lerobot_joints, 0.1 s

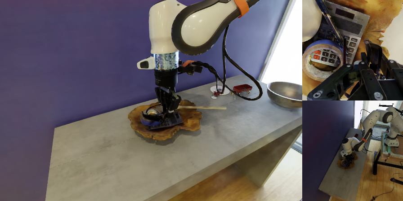R joints 29 46 17 -84 -7 124 -40, 494 487 106, -15 2 -99, -99 5 15, 25. Camera 146 739 442, 74 -39 -54, -49 -87 -4
{"j1.pos": 29.2, "j2.pos": 46.3, "j3.pos": 16.9, "j4.pos": -84.2, "j5.pos": -7.5, "j6.pos": 124.5, "j7.pos": -40.3, "grip.pos": 28}

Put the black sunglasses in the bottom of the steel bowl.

{"j1.pos": 29.0, "j2.pos": 46.6, "j3.pos": 17.4, "j4.pos": -83.2, "j5.pos": -6.2, "j6.pos": 121.9, "j7.pos": -39.9, "grip.pos": 0}
